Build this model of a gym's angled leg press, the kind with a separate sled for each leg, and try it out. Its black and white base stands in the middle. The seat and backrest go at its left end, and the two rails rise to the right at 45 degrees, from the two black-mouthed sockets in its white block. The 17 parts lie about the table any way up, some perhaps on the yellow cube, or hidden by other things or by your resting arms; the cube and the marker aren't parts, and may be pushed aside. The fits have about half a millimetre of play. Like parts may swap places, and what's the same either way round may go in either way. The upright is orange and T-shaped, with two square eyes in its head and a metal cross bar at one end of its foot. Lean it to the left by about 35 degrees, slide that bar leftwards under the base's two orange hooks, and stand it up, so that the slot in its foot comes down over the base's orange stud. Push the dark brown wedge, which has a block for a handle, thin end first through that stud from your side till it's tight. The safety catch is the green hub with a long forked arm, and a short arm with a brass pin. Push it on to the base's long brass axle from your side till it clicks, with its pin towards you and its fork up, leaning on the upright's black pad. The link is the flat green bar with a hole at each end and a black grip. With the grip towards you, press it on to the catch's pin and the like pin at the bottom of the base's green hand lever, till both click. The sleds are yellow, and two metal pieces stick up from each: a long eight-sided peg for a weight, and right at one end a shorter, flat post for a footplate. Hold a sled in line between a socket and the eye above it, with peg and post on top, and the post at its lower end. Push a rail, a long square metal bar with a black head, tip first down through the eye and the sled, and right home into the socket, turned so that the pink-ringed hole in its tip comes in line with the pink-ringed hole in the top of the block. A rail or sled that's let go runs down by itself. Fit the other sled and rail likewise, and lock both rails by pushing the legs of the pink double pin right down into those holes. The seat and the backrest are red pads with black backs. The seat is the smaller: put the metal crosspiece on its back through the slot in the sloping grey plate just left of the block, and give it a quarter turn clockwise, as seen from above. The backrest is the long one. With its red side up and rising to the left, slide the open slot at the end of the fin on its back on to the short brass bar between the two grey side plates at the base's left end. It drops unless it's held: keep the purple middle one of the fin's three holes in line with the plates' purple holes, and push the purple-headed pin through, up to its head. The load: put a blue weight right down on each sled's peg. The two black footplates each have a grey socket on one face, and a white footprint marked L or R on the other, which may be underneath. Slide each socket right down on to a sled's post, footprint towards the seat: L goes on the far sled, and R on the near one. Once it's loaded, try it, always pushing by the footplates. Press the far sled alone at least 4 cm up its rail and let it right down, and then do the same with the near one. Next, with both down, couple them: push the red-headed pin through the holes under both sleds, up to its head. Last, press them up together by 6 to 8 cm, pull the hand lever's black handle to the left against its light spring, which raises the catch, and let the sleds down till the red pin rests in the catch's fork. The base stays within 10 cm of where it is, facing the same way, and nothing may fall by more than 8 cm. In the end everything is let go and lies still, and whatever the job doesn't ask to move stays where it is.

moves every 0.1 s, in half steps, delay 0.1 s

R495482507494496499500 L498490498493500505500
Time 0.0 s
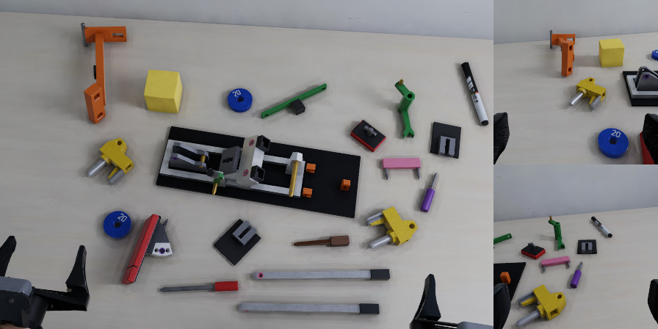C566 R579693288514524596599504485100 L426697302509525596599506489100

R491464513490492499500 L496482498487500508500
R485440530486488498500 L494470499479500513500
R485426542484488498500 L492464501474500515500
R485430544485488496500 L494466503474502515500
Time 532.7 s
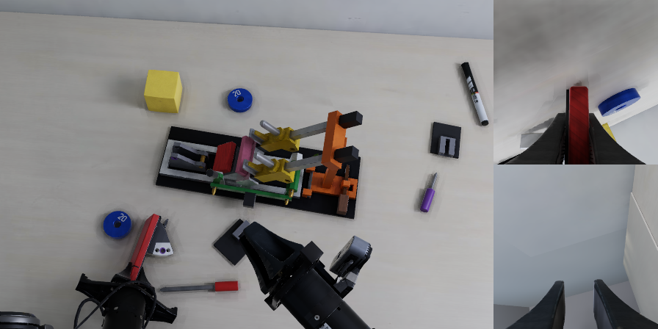C566 R501667298432498574477596482021 L452732301493566575412461526014

L500502498500500500487
L500502498500500500487
L498502500
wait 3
R509512505499502492500 L500490500
R517524508500504486500 L500480500
R532546512499506474514 L500472500
R544560517498510466514 L498468500
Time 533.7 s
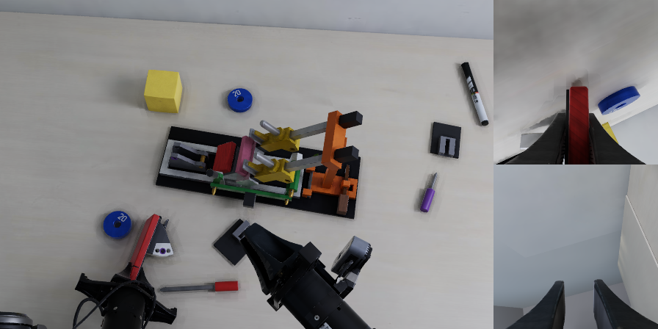C566 R502670299433501574482597482024 L452731300493567574412461527014

R554568516497510460507 L498472502
R558570513497510458500 L501476506
R543550509498508470500 L503480506
R545548509498506470500 L505484505
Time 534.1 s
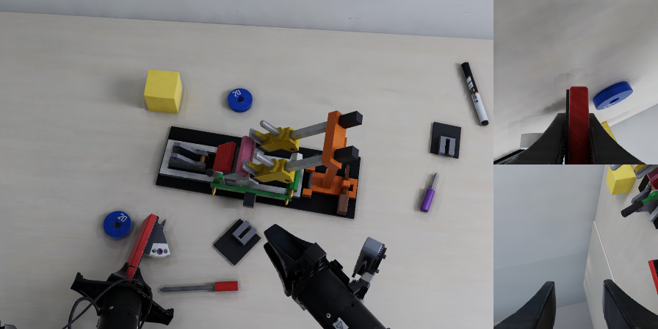C566 R510681301438517577502598480034 L451729300493568573413460528014

R550552510498506466500 L505486505
R543542507499506472500 L503486506
R545546509498506468500 L505486505
R554550512498508466500 L505488505
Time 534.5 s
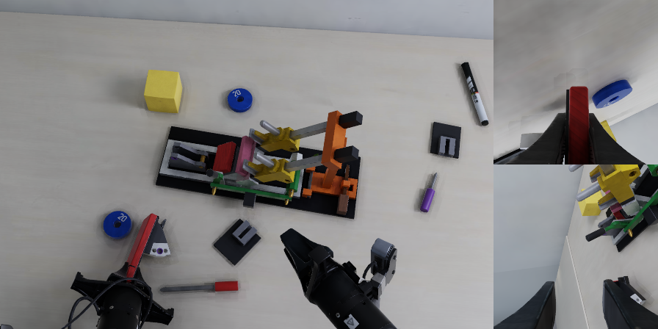C566 R517690302444529578519596478034 L451729300493568573413460528014

R544540511499506472500 L505488505
R548542512498506470500 L505488507
R555544520500508466500 L505488505
R542536515499508472500 L505488505
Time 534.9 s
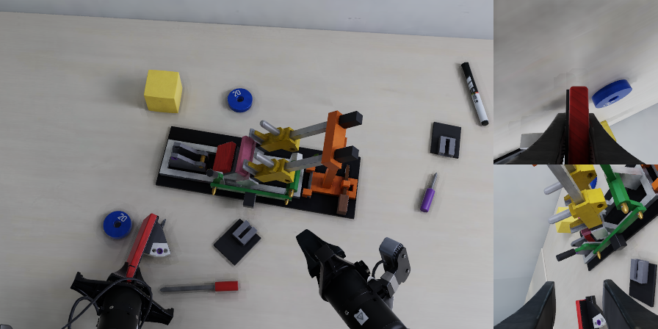C566 R524696304453538580534591477034 L451729300493568573413460528014

R545540519498508468500 L503488506
R553548524498508462500 L503488506
R564554529499510456500 L505488505
R566558528498508452500 L505488505
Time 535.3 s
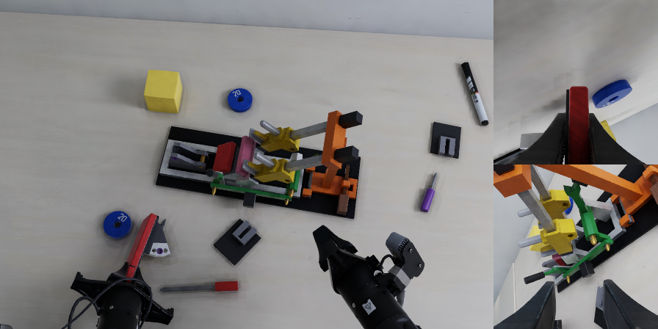C566 R532703308464546581549583475034 L451729300493568573413460528014

R568554528496508450500 L505488505
R570550530498508452500 L505488505
R572546532498508452500 L505488505
R574542533500508452500 L503490506
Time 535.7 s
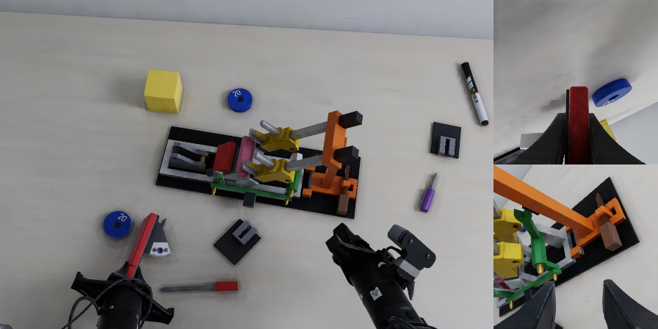C566 R543712312481556581569566470034 L452728300493567574412460528014

R577538535500508452500 L500494504
R577534537502508451500 L500496502
R552520528504506467500
R552514530504506469500
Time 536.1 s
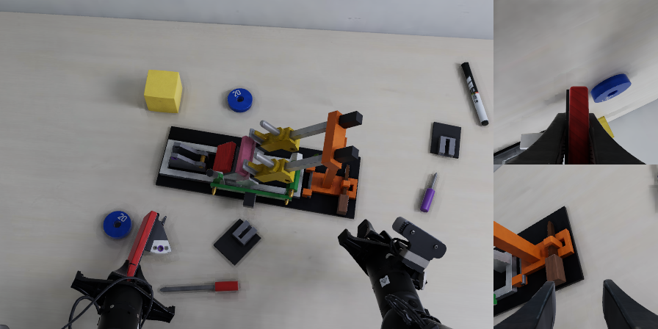C566 R555720316500560580582545466034 L452727300493567574412461527014

R561516535506506465500
R548510531505504471500
R550510530506504469500
R554510530504506469500
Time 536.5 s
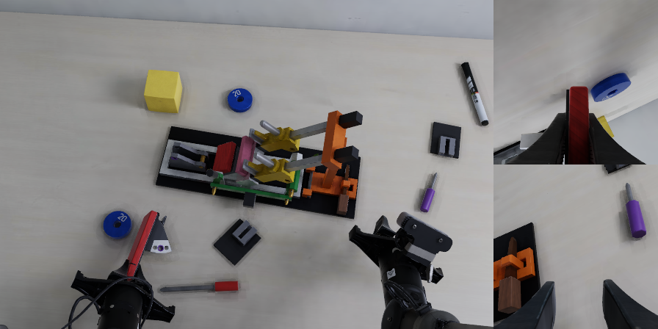C566 R564724319513559580588530463034 L452727300493566574412461527014

R548508529505506473500
R543506525505504475500
R539504522505504477500
R537504520504502479500
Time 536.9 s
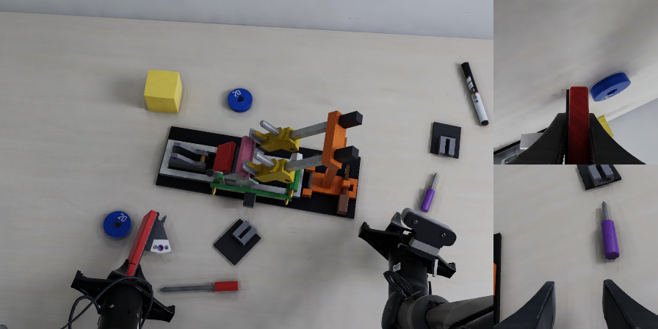C566 R572727321524557579591516461034 L452727301493566575412461527014

R526500517504502485500
R520498516505502487500
R518498514505502489500
R520498514503502490500
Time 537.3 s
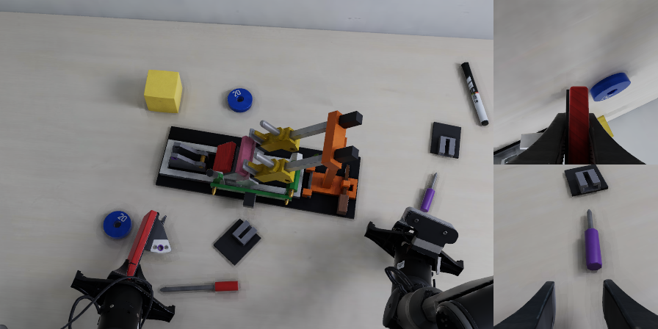C566 R576729322529555578591508460034 L452727301493566575412461527014

R520498514503502490500
R514496512503500492500
R514496512505500491500
R516498512505500491500
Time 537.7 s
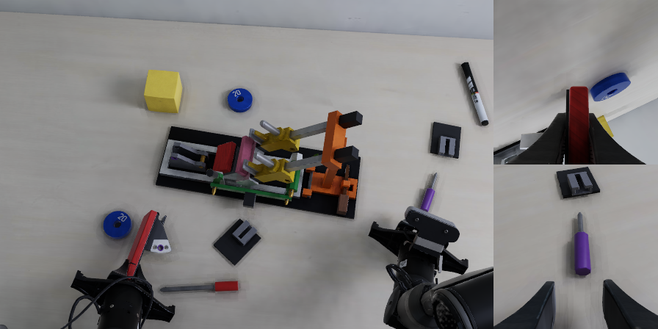C566 R579730323533554578591503459034 L452727301493566575412461527014

R512496513503502494500
R505494511
R503492510
R503494508
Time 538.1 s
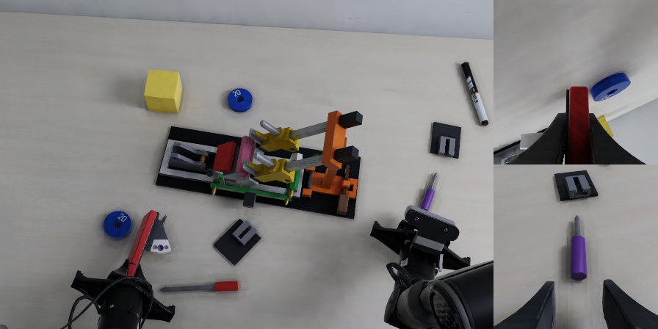C566 R580730324534553578592500460034 L452727301493566575412461527014

R503494506
R503494506
R503494506
R503494506
R503494506
R503494506
R503496506
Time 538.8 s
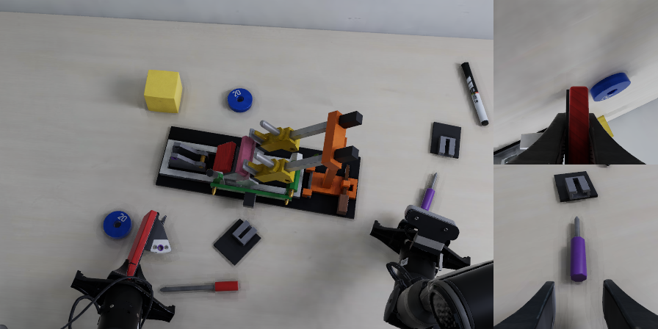C566 R580730324534552578592500460034 L452727301493566575412461527014

R502496504
R502498502
R500498502
hold
R508504513
R513512525
R511510523
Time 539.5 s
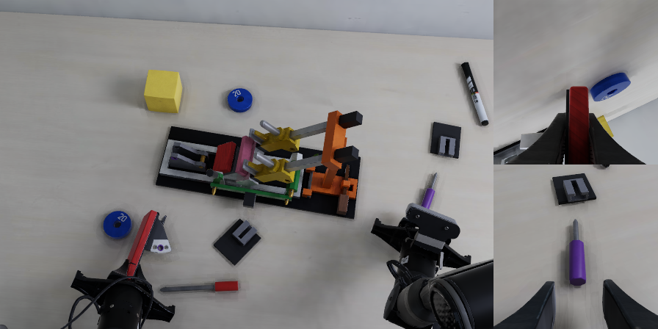C566 R581730325535552578591500458034 L452727301493566575412461527014

R507510523
R507510521504498500500
R504508518
R504506516
